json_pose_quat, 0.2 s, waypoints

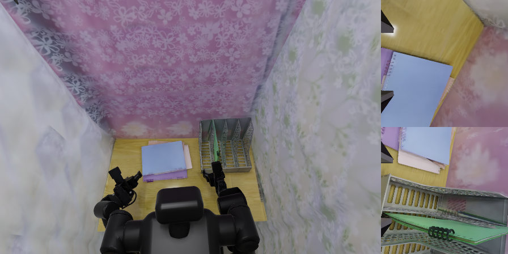R 349 -173 205, 77 14 -62, 19 -98 1, 71. L 350 278 173, 72 -6 -69, 27 -90 35, 74. Camera -82 -35 1349, 54 -3 -84, -5 -100 0
{"right": {"position": [0.349, -0.173, 0.205], "rotation": [0.035, -0.896, -0.087, -0.434], "gripper": 0.071}, "left": {"position": [0.350, 0.278, 0.173], "rotation": [0.116, 0.899, 0.196, 0.374], "gripper": 0.074}}

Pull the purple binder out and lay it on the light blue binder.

{"right": {"position": [0.351, -0.143, 0.197], "rotation": [0.041, -0.898, -0.083, -0.431], "gripper": 0.068}, "left": {"position": [0.347, 0.269, 0.160], "rotation": [0.121, 0.897, 0.241, 0.350], "gripper": 0.068}}
